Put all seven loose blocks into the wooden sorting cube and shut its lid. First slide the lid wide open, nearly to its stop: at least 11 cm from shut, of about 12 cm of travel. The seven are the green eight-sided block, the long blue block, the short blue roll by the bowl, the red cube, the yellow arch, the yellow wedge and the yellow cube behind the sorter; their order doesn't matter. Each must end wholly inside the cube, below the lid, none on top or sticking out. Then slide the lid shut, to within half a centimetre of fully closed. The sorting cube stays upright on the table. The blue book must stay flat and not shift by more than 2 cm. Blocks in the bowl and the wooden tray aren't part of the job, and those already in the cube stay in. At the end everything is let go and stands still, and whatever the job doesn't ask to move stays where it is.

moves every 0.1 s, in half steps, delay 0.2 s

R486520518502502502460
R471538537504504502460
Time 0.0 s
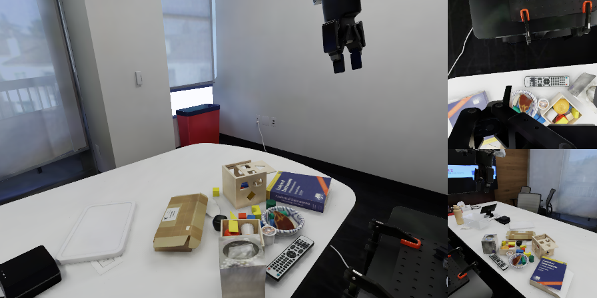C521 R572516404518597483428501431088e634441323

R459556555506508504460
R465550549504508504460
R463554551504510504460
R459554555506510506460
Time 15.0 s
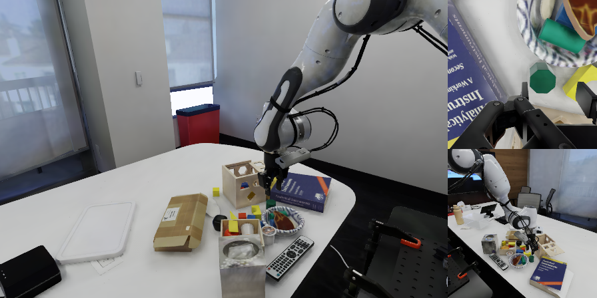C521 R543629466501600502420502440056e579481393

R486514520
R486514520
R486514518
R486516518
R490514516
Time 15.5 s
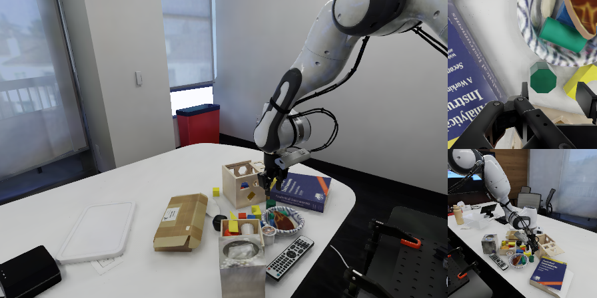C521 R542630466501600502420502440056e579482393

R490512514
R490510512
R490510510
R492510510
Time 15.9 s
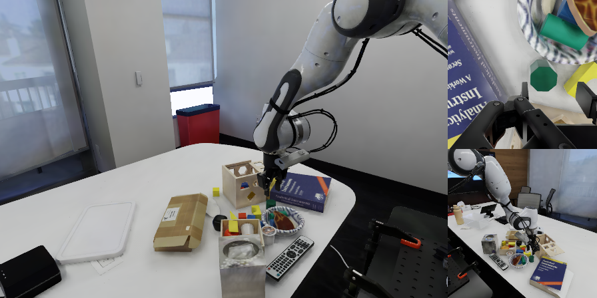C521 R542630467500600502420501440056e579483394

R492510510
R492508510
R492508510
R494508508
R496508508
R496506506
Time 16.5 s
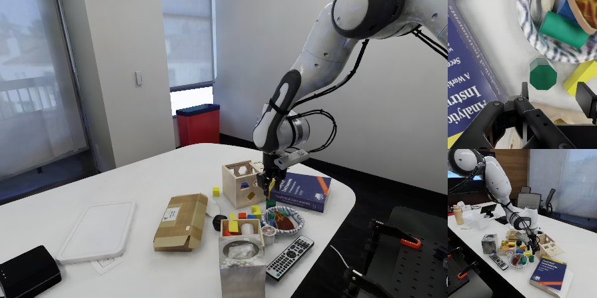C521 R541631468500600502421501439056e579483394

R494506506
R494506506
R494506506
R494506506
R496506506
R496504504
R498504502
hold
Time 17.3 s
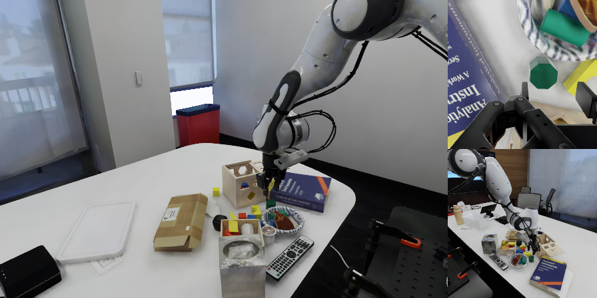C521 R541631468499600502421501439056e579484395

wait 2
R500520504
R502542508
R502556508
R500562508
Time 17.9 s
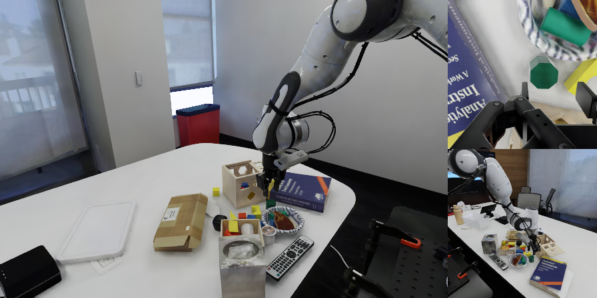C521 R541632469499600502421500439056e579485395

R498556508
R494548508
R494536508
R494526508
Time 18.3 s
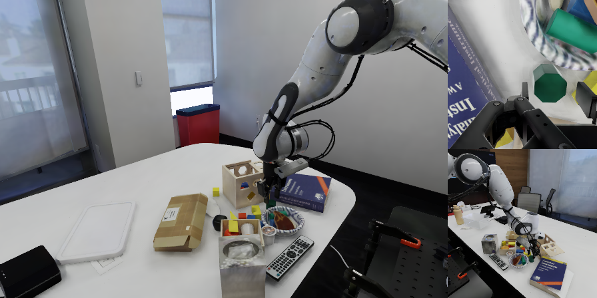C521 R542641469500600501421500439056e578491398

R494522508
R496520506
R496512504
R498506502
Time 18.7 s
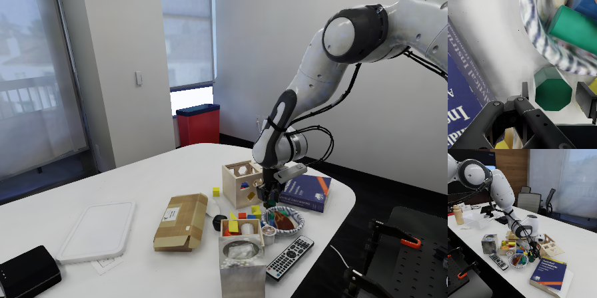C521 R542645469500600501421500439056e578495399

R498502502500500500460
R498500502500500500460
R498500502500500500460
R498500500500500500460
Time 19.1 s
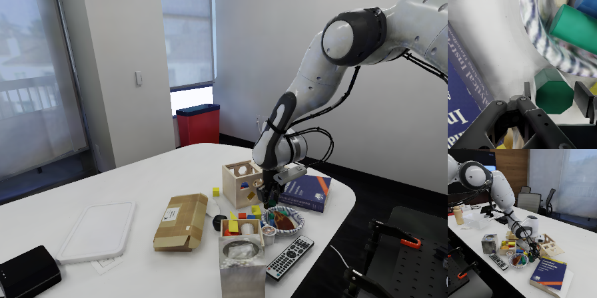C521 R541646469500600501421500439046e578496399

R500500500500500500461
R500500500500500500461
R500500500500500500461
hold
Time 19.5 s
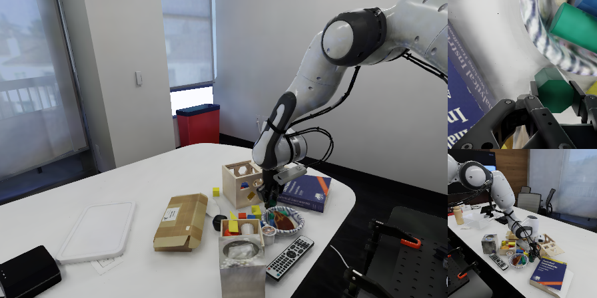C521 R541646469500600501421500439038e578495399

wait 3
R500460496
R502422492
R500388492
R502362486
R506352480496502498490
R509352474494502498490
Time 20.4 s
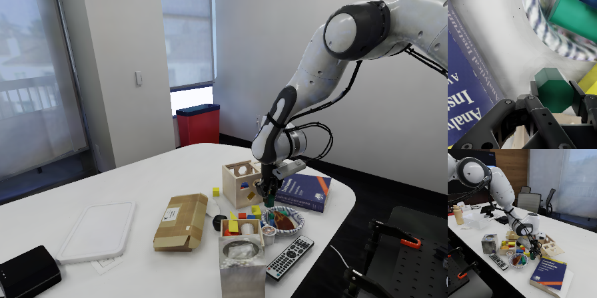C521 R540639472498600503421500439038e578491398

R507358476494504496490
R502364478494504496490
R490370488494508496490
R478374498494510498490
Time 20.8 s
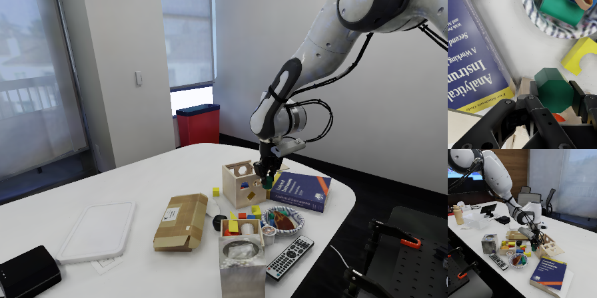C521 R538619473497600502421499439038e582479393

R456388517494516498490
R433400537494518500490
R425426546494520500490
R421450552494520500490
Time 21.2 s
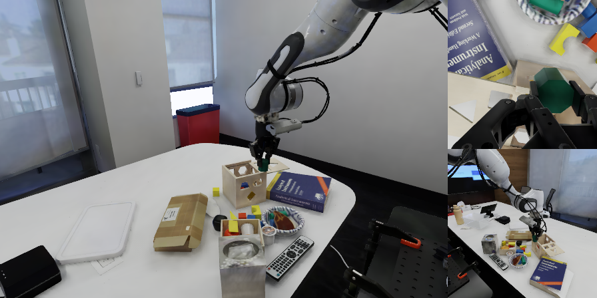C521 R533602476496600501419498441038e583472389

R423472556494520500490
R443494543494516498490
R451528539494514498490
R455554537494514498490
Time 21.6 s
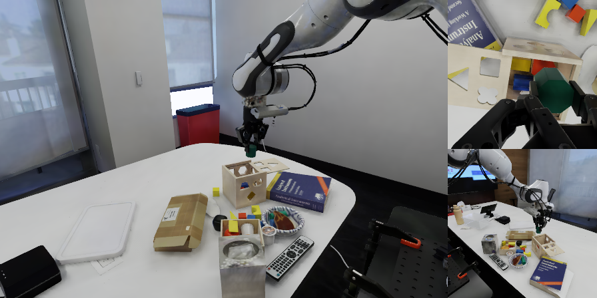C521 R522592483495600500415495447038e581476390

R463554531496514498490
R476570519496512498490
R488578508496508498490
R494580500498508498490
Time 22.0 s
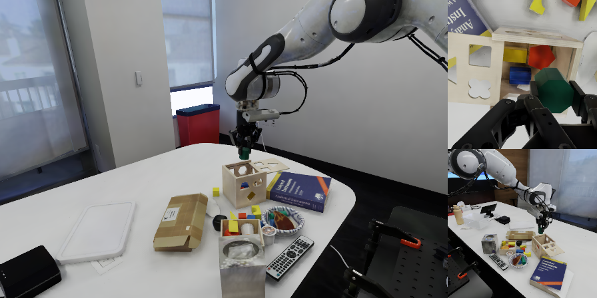C521 R516598488494600499413494451038e577486394

R496560502500506500490
R496550504500508500490
R496540504502506500490
R498536504502506502490
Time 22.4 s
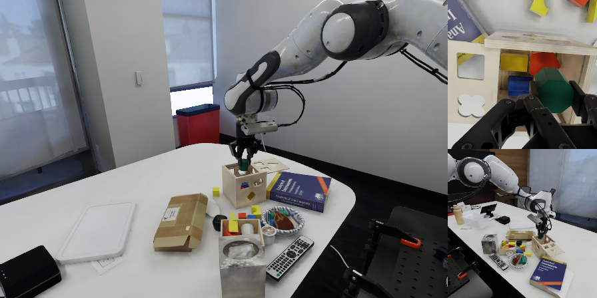C521 R516610487495600497413494452038e575493397

R498532504502506502490
R498528504502506502490
R498524504502506500490
R496520504
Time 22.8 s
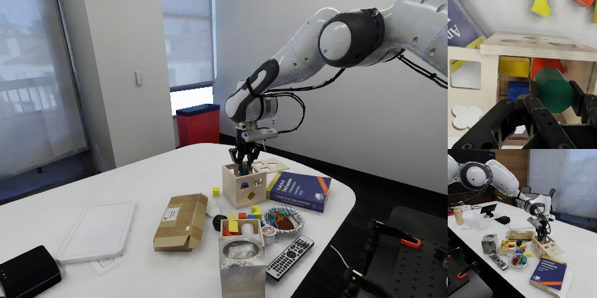C521 R517616487495600497412494452038e575496398

R496518504
R496518504502506502490
R496516504502506502490
R496510504
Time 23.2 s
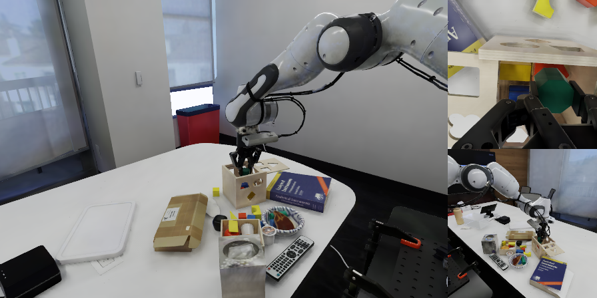C521 R517619487495600497412494453038e575498398

R496504504
R496500504
R494498504
R496498502
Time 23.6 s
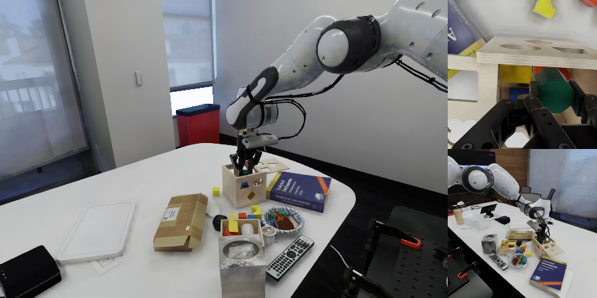C521 R517621487495600497412494453038e574499399

hold
hold
hold
hold
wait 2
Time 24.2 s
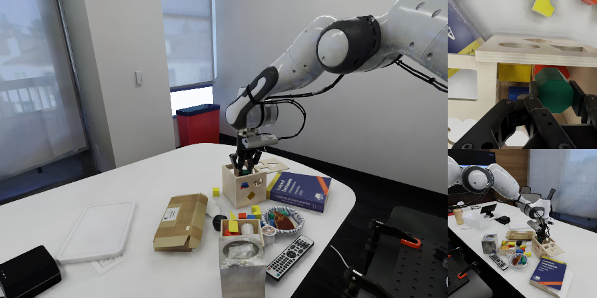C521 R517621487494600497412494454038e574499399

hold
hold
hold
R494510490502500498490
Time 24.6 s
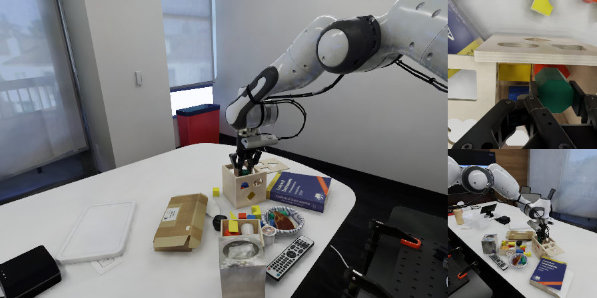C521 R517621487494600497411493455038e574499398

R490518480504502498490
R492528484
R496534488
R502532496
R506530500
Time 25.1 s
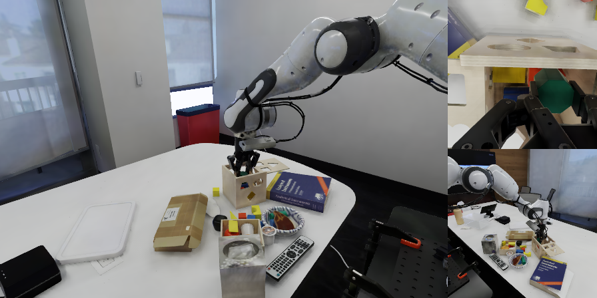C521 R514623486494600499411494456038e573500398

R508518502
R506508502
R504502502502500500514
R502502502502500500507
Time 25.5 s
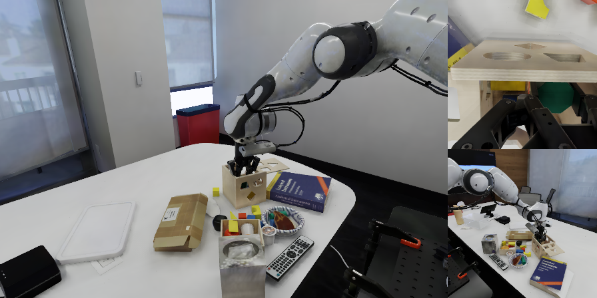C521 R515627485495600499410495456038e572502398

R502502500500500500507
R502502496
R502502496
R502502496
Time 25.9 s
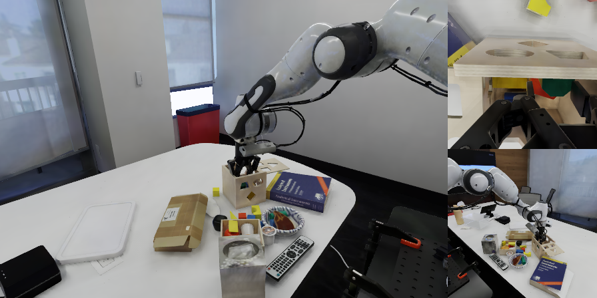C521 R515627485494600500410495456045e572502398

R502502496
R502502496
R502502496
R502502496
R506462492
R512420488
R518386478498504500500
R525362467498508498500
R542362433494520494494
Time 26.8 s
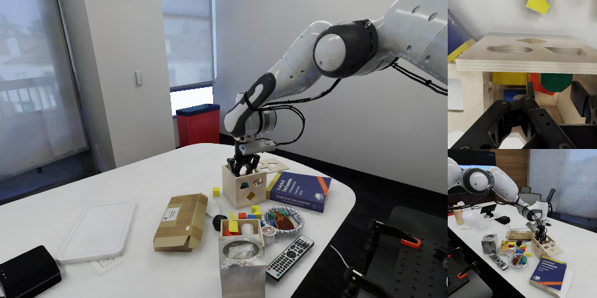C521 R514624486494600501410495456045e573499397

R554370403492530492494
R559410381490536490500
R563442369490540490500
R557468381492534492500
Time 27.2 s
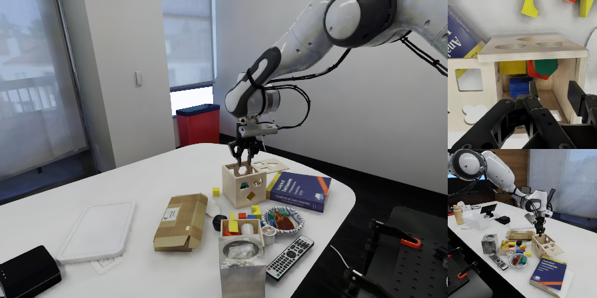C521 R516606482494600502406495466039e575485392

R548510407494526494500
R540544431498518496500
R535568447498514498500
R525584467500510498500
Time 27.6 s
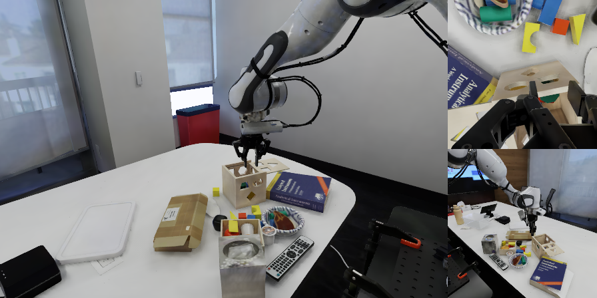C521 R522603468498600499402498482039e575474385

R514590482
R504590494
R498576498
R494566500
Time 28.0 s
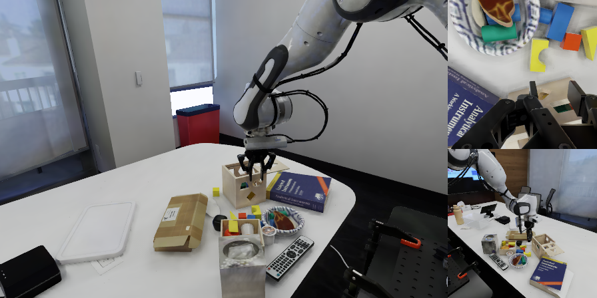C521 R526615463499600498401499487039e574476385

R490554502
R488546504
R488538504
R488532504
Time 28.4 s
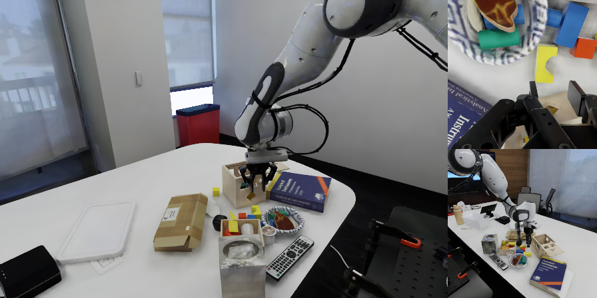C521 R527625462500600498401500488039e571482388

R490528504
R490524504
R490522502
R490522502
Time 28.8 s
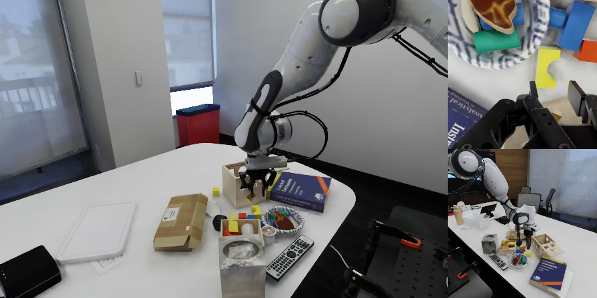C521 R527630462501600499401500488039e570485389

R490522502
R490516504
R490510504
R490506504
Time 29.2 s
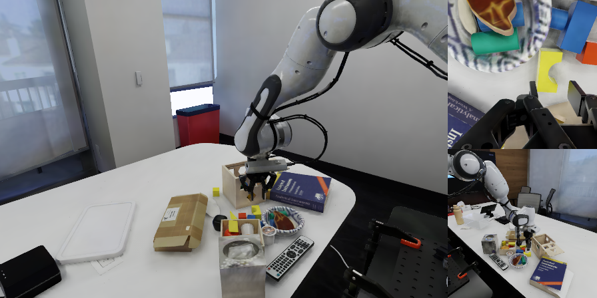C521 R527633462501600499401501488039e570487389

R490502504
R490502504
R492502504
R494502502
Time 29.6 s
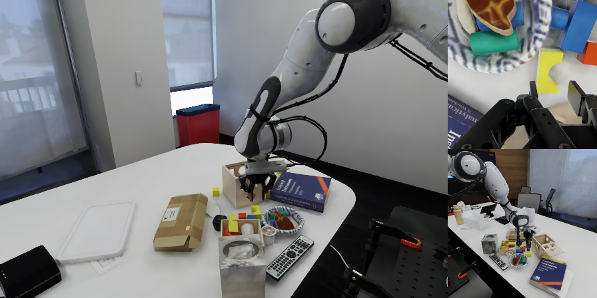C521 R527634462501600499401500488039e569488390

R496502502
R494502502
R494502502
R494502502
R496504500
R496504500
R496502502
R498502502
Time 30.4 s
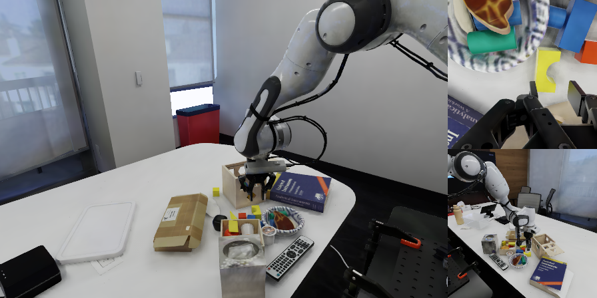C521 R527634462500600499401500488039e570488390

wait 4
R498522502
R498544502500498496500
R500556500
R502564500
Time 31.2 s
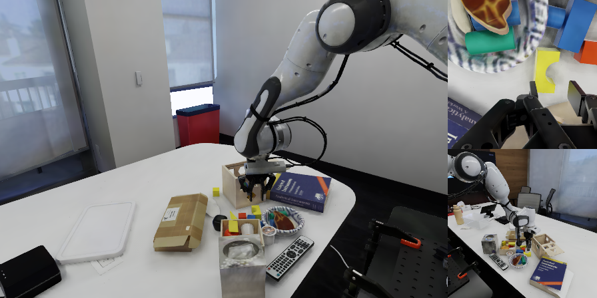C521 R526635462499600498401499488039e570489391

R502556502
R500546502
R498534504
R498524504
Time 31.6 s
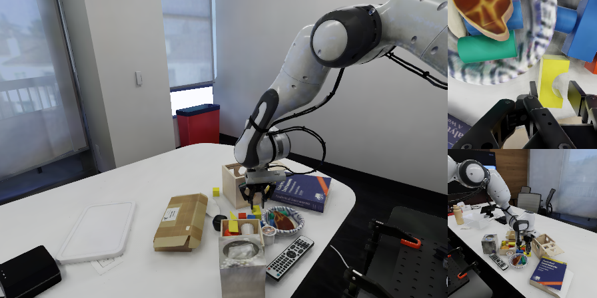C521 R527644461501600498401500488039e568495392

R498520504
R500518502
R500512500
R500506500
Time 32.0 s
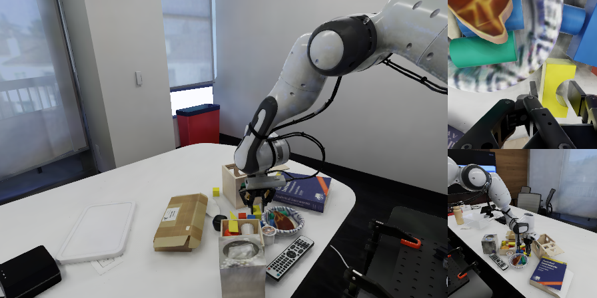C521 R527648461501600498401501487039e567499393

R500500500500500500461
R500498500500500500461
R500498500500500500464
R500498500500500500475
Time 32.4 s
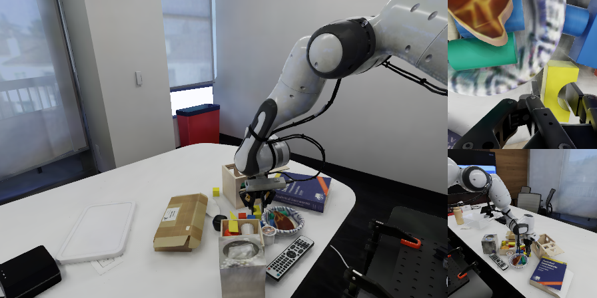C521 R527649461501600498401501487030e567500393

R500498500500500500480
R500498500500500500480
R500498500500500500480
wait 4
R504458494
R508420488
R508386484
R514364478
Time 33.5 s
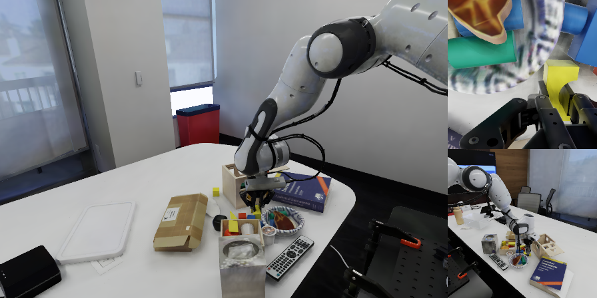C521 R527648462501600499401500487020e568498393

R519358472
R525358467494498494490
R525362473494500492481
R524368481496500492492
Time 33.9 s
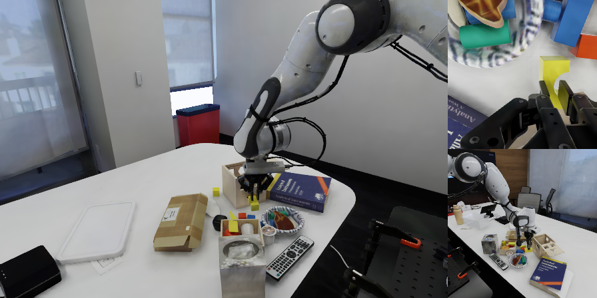C521 R525632464498600500401498488013e570487390

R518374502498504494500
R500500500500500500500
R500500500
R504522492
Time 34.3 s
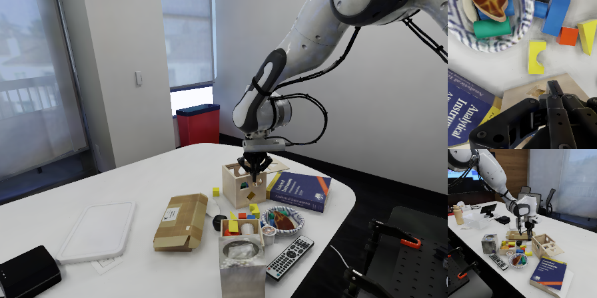C521 R524614465496600501401497488000e574477386

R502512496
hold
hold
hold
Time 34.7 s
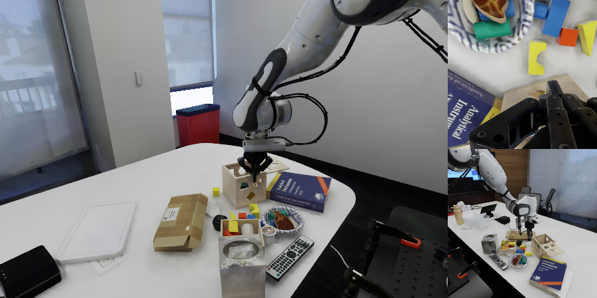C521 R524615465497600500401497488000e574477386

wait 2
R500532502502500498540
R500558504502500498540
R500574504502498496538
R500562506502500498528
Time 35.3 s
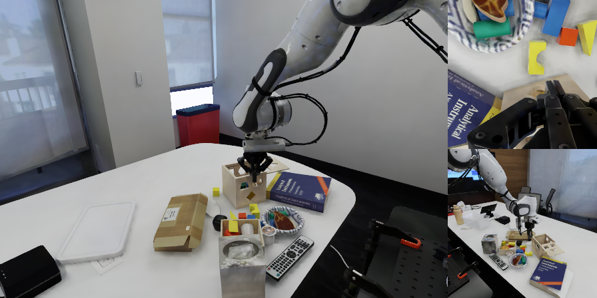C521 R524616465497600500401497488008e573478386

R500556506502500498518
R498544506502500498509
R498538504
R498536504
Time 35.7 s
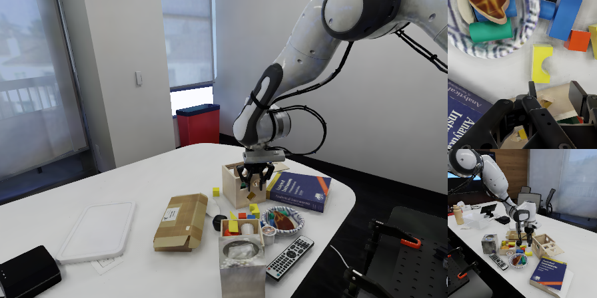C521 R525625464498600500401498488042e571483388

R498532504
R498528504
R498524504
R500522502
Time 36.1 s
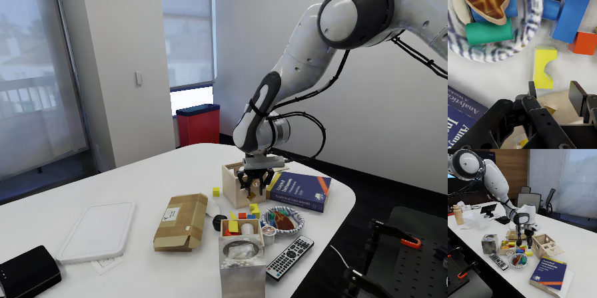C521 R525630464499600501401499488042e570487389

R500522502
R500520502
R498514504
R498508504
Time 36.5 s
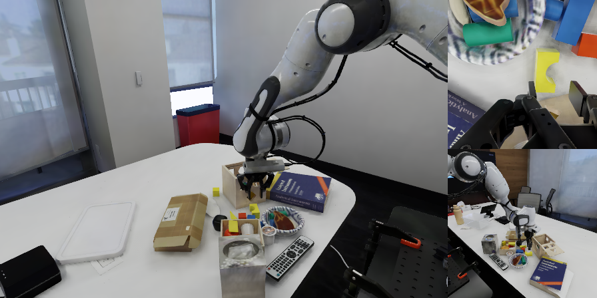C521 R525633464499600501401499487042e569489390

R498504504
R498502504
R498502502
hold
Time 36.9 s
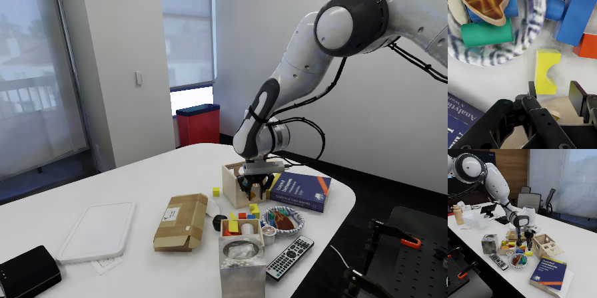C521 R525634464499600501401499487042e569490390

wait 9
R504518498500502498500
R510536494
R506554498502502496500
R502562502
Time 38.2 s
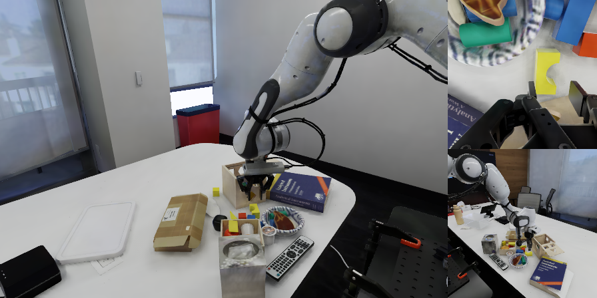C521 R525635464499600501401499488042e569491391

R498556506
R496548506
R494534506
R494526506
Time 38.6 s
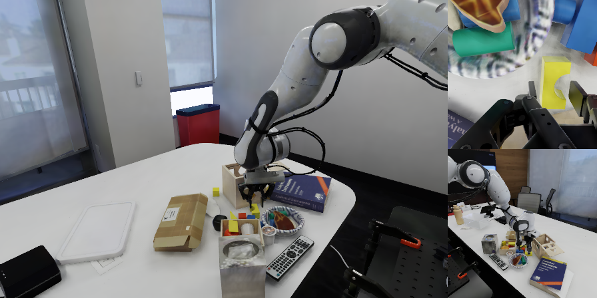C521 R526644464500600501401500489042e568496392

R496520506
R496518504
R498512502
R500506500
